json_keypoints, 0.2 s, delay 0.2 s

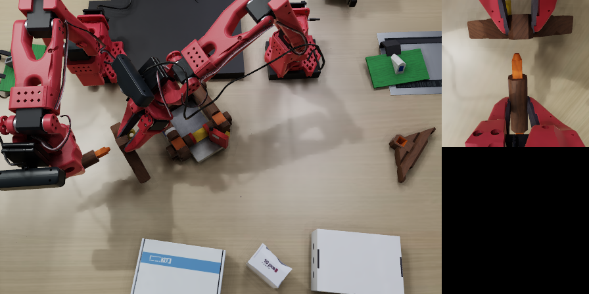R 207 -194 74, 0 -1 -100, 90 44 0, 19. L 175 -113 77, 39 -68 -61, -87 -49 -2, 21. Camera 408 37 641, -36 1 -93, 4 100 -1
{"right": {"points": [206.2, -193.1, 193.9, 189.2, -202.3, 73.9, 224.2, -185.2, 73.9]}, "left": {"points": [127.7, -31.1, 151.1, 156.7, -123.2, 77.0, 192.7, -103.3, 77.7]}}

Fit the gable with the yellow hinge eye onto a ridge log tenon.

{"right": {"points": [206.4, -193.0, 194.2, 195.2, -199.3, 74.2, 218.4, -188.0, 74.2]}, "left": {"points": [127.0, -36.4, 151.6, 160.2, -126.8, 78.4, 186.4, -112.1, 78.3]}}
